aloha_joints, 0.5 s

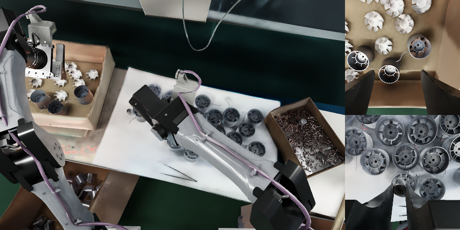R joints 46 108 91 -57 33 62, 322 16 132, 55 -20 -81, -34 -94 0, 16. L joints 23 126 126 -64 13 25, 469 401 168, 49 -3 -87, -9 -100 -1, 66. Camera 49 25 814, 41 1 -91, 2 -100 0
[0.395, 2.192, 2.197, -1.109, 0.222, 0.437, 0.76, 0.808, 1.879, 1.587, -1.001, 0.569, 1.080, 0.19]

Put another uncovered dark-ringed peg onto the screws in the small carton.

[0.422, 2.140, 2.178, -1.078, 0.287, 0.440, 0.76, 0.417, 1.526, 1.184, -0.815, 0.476, 0.797, 0.00]
